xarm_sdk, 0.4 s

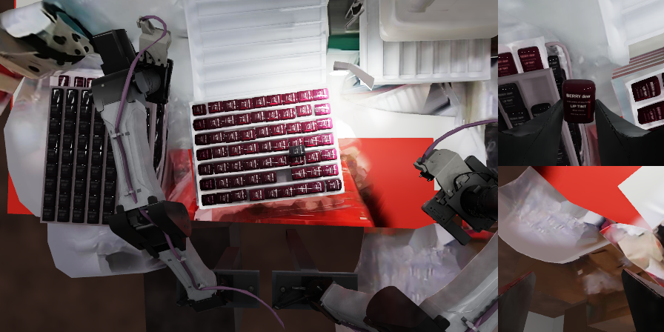R 228 -395 281, -2 1 -100, 73 -68 -2, 87. L 517 266 185, 42 -5 -90, -25 -97 -6, 30. Camera 295 -2 939, 4 6 -100, 0 -100 -6
right.set_servo_cartesian([228.4, -395.0, 281.2, -178.9, 0.2, 46.9])
right.set_gripper_position(848)
left.set_servo_cartesian([517.4, 266.2, 184.6, -176.3, -25.1, -15.9])
left.set_gripper_position(295)

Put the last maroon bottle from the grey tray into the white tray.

right.set_servo_cartesian([228.5, -395.0, 281.2, -179.0, 0.2, 46.9])
right.set_gripper_position(850)
left.set_servo_cartesian([504.9, 202.5, 203.9, -173.9, -24.3, -27.0])
left.set_gripper_position(238)
